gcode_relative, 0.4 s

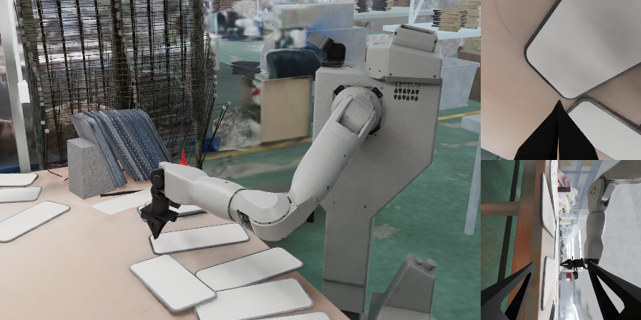R 235 161 51, 19 98 0, 0 0 100, 88. L 574 399 55, 17 2 -99, -98 12 -16, 0. Base. Head 25 57. Camera -168 1829 895, 29 -89 -34, -95 -30 0

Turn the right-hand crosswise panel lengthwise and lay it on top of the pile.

T1 G91 G1 X0.0 Y0.0 Z0.0 A0.0 B0.0 C0.0 S89.3
T2 G91 G1 X43.3 Y-3.4 Z-11.6 A-0.2 B0.1 C-0.3 S0.0
